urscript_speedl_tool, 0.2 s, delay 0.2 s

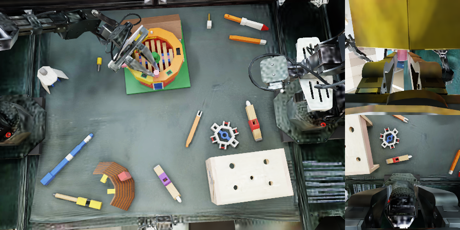R 285 619 206, -4 100 0, -6 -1 100, 39. L -51 763 310, 76 25 -60, 63 -6 78, 15. Camera 901, 0 97 23, 100 0 0

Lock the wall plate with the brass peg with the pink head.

speedl(in_tool([0.001, 0.003, 0.000, 0.00, 0.00, 0.00]), a=5) # right
rq_move(97) # right
speedl(in_tool([0.014, -0.003, 0.007, 0.00, 0.00, 0.00]), a=5) # left
rq_move(255) # left
